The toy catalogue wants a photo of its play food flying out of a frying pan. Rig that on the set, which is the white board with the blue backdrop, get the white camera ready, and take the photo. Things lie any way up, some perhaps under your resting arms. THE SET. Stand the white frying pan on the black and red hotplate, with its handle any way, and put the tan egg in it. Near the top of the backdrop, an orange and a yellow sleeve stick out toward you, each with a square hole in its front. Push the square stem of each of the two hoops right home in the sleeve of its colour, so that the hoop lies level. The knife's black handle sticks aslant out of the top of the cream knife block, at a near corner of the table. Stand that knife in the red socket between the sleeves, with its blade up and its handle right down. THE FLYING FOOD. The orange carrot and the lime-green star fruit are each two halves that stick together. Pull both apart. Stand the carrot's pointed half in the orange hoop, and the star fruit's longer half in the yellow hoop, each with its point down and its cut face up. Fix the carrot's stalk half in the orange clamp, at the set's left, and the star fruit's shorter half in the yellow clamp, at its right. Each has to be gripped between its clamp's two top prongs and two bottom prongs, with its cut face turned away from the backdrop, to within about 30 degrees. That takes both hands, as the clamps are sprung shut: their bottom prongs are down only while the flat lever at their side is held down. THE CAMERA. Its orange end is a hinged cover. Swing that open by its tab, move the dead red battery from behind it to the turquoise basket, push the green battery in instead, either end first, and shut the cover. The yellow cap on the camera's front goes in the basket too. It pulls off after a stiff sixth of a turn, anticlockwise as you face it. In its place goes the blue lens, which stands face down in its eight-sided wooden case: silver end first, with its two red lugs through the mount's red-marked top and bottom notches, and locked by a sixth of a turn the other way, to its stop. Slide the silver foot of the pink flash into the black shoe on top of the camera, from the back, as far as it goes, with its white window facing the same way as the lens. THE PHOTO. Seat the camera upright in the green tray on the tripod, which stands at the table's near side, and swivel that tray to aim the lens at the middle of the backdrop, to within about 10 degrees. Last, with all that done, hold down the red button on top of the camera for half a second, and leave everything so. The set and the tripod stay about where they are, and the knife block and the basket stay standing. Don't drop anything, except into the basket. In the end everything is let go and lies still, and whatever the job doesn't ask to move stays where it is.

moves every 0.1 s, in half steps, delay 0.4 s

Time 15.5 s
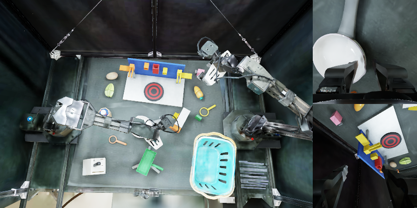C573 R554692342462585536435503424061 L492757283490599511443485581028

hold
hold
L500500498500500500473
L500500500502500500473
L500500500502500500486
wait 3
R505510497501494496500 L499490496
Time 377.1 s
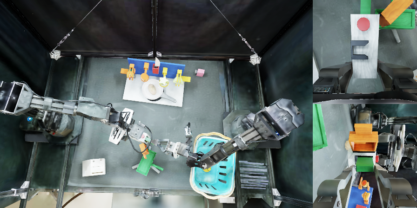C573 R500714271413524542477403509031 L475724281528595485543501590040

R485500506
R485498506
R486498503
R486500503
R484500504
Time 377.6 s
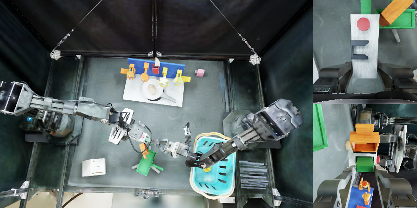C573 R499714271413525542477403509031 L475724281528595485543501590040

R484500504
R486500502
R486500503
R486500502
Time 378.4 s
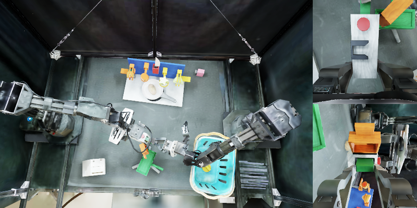C573 R497715272413524542477403509031 L475724281528595485543501590040

R486500502
R486500503
R486500502
R484500504
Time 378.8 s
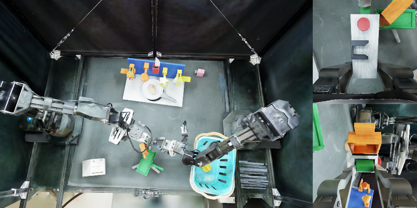C573 R496715273413524542477403509031 L475724281528595485543501590040

R486502503
R486500503
R486498503
R489500505
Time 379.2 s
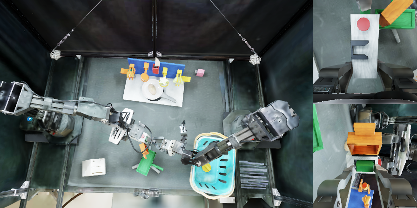C573 R495715273413524542477403509031 L475724281528595485543501590040

R489500507
R500500500
R500500500
hold
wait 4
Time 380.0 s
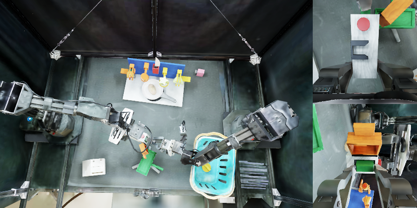C573 R495716273413524542478403509031 L475724281528595485543501590040

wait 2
R498500500500500500517
R498502500500500500517
R503498497500500500515
R511498493
R533494483
R549486475
R539464476486506510500
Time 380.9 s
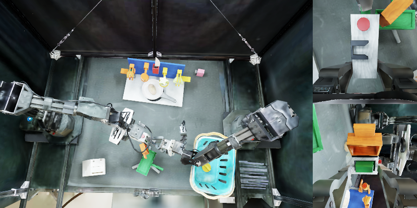C573 R495715273413524542478403509047 L476724281529595485543501590040

R522448488470514520500
R503438505454526530500 L496502501
R493430512445530537500 L497502503500498500490
R489430513440532540500 L479516530497472497490
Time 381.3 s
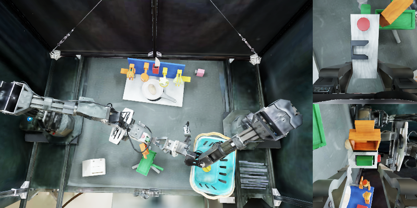C573 R501713271413523544480403512047 L475724281529595485543501590040

R492434517440534540500 L460528555494450491490
R495440520440534540500 L505524569490440484490
R499442521440536540500 L557514568489440480490
R502448522440536540500 L589506556491452482490
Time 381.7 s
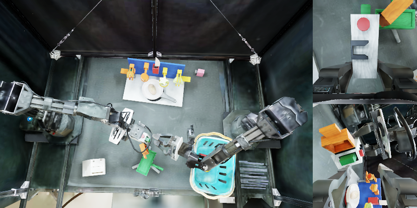C573 R501703274417521552504410543047 L474725282529594485539502592040

R504454526440536540500 L598502543494464483490
R506462525442538540500 L599494533494474483490
R508466523442540540500 L594492528494480485490
R511472520442540540500 L581494525497484488490
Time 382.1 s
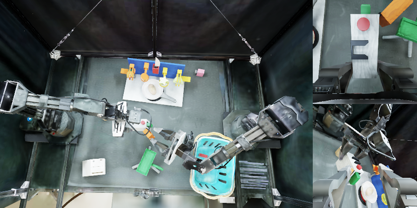C573 R500695277425523562536436567047 L479728293542590492504507600040

R512482515442540540500 L569494522497486488490
R513494511444542539500 L558492518499490490490
R513500509446544539500 L549492514500492492490
R514510507447546536500 L536492513500494494490
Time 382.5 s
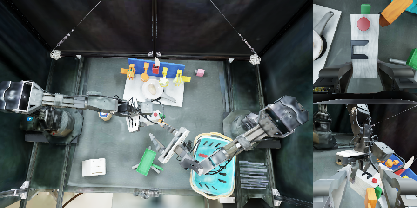C573 R502689282434529570565474572047 L494728297549587495491511599040

R516516504447546534500 L526490512500496494490
R518522499449550536500 L517490508
R519530495451552535500 L512492507
R522536490455556532500 L510490506
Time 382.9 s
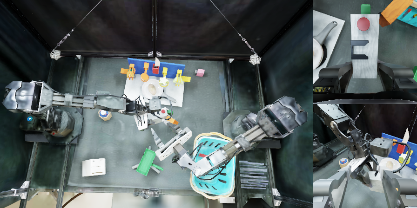C573 R506689284446539575584514553047 L502729299552585497486512598040

R524542488456558530500 L510492506
R523544484460556529500 L510490506
R523546484465554525500 L508492506
R520542481472550521500 L508492506
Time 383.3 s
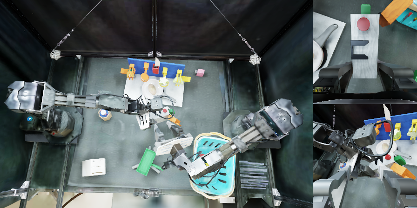C573 R510694285462551577589544515047 L503729300553585497485512598040

R520542481477546516500 L508490506
R518536481481540513500 L508490506
R516536481485536512500 L508490506
R513532484488530509500 L507492504
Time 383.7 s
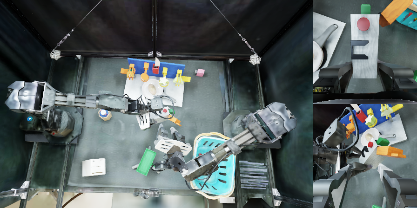C573 R515701283479562576579557476047 L503729300553585497485512598040

R511528485491526506500 L505494503
R503518489493518506500
R500514492495512505500
R496506493495506505500
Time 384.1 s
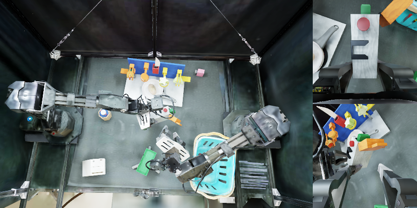C573 R519708280492567574567559454047 L504728300554584498485512598040

R496502493495502503500
R495500495
R495500495
R495498495
